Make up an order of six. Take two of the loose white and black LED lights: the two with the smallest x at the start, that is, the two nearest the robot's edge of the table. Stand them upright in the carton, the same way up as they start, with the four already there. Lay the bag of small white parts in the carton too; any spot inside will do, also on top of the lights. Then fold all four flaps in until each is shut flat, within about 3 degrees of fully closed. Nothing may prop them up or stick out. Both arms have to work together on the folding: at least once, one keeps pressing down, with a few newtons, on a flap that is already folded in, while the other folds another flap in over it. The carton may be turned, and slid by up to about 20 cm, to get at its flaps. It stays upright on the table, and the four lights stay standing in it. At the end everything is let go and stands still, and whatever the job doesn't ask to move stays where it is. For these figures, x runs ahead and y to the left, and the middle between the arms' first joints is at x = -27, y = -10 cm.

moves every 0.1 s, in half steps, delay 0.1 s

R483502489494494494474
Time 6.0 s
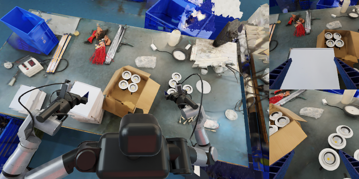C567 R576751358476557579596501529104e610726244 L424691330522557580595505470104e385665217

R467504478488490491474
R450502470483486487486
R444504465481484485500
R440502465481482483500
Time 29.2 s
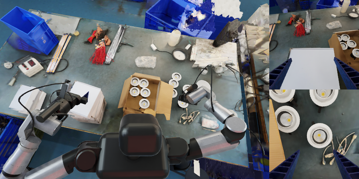C567 R606767337509597522594499466078e621667269 L424691330522557580595505470104e385665217

R514506499502510500500
R516504499500510500500
R512504499500508500500e504510496
R506502500e504510496
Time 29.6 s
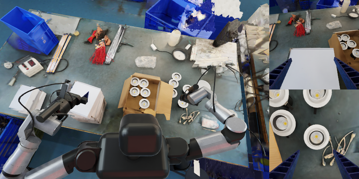C567 R609768337510597522592500460078e621668269 L424691330522557580595505470104e385665217

hold
hold
hold
hold
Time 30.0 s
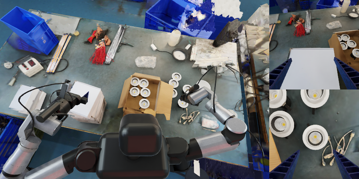C567 R610768337510597522591500459078e621669268 L424691330522557580595505470104e385665217

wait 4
R502510504500490500500
R502520508500478500500
R503528510500472500500
R505534510500468500500
R504536508500472500500
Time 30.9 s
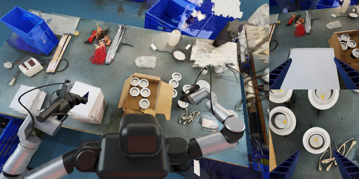C567 R610772339507597524597499476078e621671270 L424691330522557580595505470104e385665217

R504534506500478500500
R502520504500488500500
R502518502498496500500
R500520502
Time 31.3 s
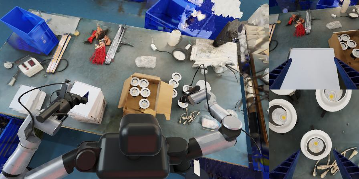C567 R611778341504597525599499489078e621674271 L424691330522557580595505470104e385665217

R500520500
R500510500
R500510500
R500512500
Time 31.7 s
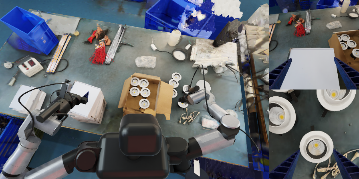C567 R611781341503597524600499490078e621676273 L424691330522557580595505470104e385665217

R500516500
R500514500
R500510500
R502504500500498500460
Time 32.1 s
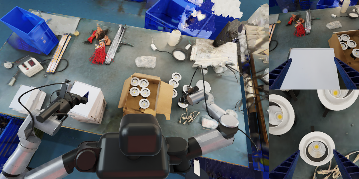C567 R610783341503597524600499490078e620677273 L424691330522557580595505470104e385665217

R502502500500498500460
R500502498500500500460
R500502498500500500460
R500502498500500502460
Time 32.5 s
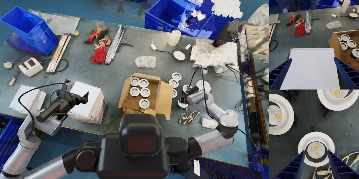C567 R611783341503597524600499491052e620677273 L424691330522557580595505470104e385665217

R500502498500500502460
hold
hold
hold
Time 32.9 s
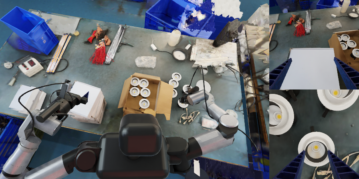C567 R611783341503597524600499491052e620677273 L424691330522557580595505470104e385665217

hold
R498482498
R498462498
R500444504
R498438506
R496434504
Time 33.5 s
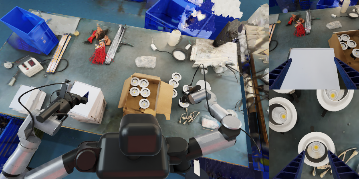C567 R611776340503597523600500491052e621673271 L424691330522557580595505470104e385665217

R492428502
R492426502
R492428502
R482432503
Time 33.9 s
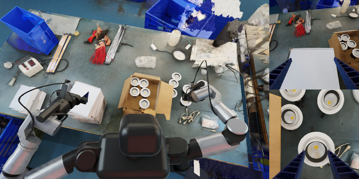C567 R610763340503597523600500491052e621667268 L424691330522557580595505470104e385665217

R474434503
R454450504
R440466505
R430476506
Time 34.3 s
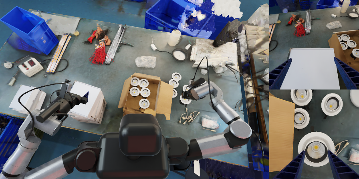C567 R603752340503597524599500490052e621664267 L424691330522557580595505470104e385665217

R430476508
R430476506
R430478506
R430480506502494500490
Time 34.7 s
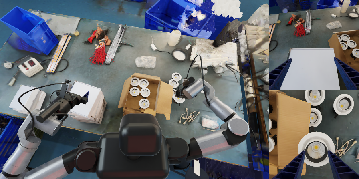C567 R589748340503597524599500490052e619665272 L424691330522557580595505470104e385665217

R430482506502492500490e488520533
R430486504502492500490e486524535
R428490502502492500490
R430492502500490500490
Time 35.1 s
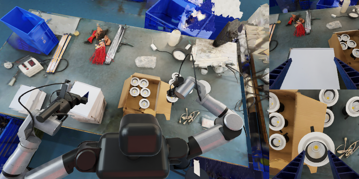C567 R575745341502597524600499494052e616669279 L424691330522557580595505470104e385665217

R428492504502488502490
R430494504502488500490
R430496502500486500490
R430498502500486500490
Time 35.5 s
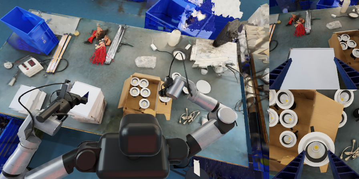C567 R560744341500597524600499502052e611671288 L424691330522557580595505470104e385665217

R432498501502486500490
R432498501502486500490
R432498499500486500490
R432498501500488500490e458520538
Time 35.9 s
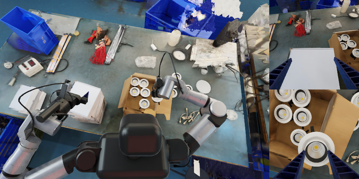C567 R546744341498597524599499512052e603674296 L424691330522557580595505470104e385665217

R432498503502488500490e456518536
R430498502500486502490
R432498501500486500490
R432498501502488500490
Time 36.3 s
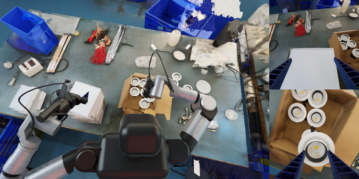C567 R532745341495597524598500522052e594677303 L424691330522557580595505470104e385665217

R432498501502488500490
R432498503500488500490
R432498503500486500490
R434500503502486500490
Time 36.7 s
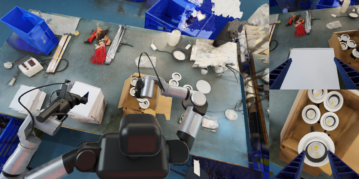C567 R517745341493597523595500531052e583678309 L424691330522557580595505470104e385665217

R434504501502488500490
R444524501500490500490
R454542502500492500490
R478558501
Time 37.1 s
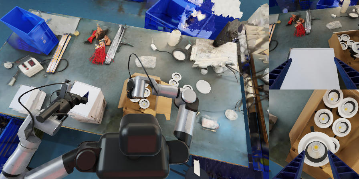C567 R504748341491597523592499539052e572680312 L424691330522557580595505470104e385665217

R494566498
R504564498
R500558498
R500554500
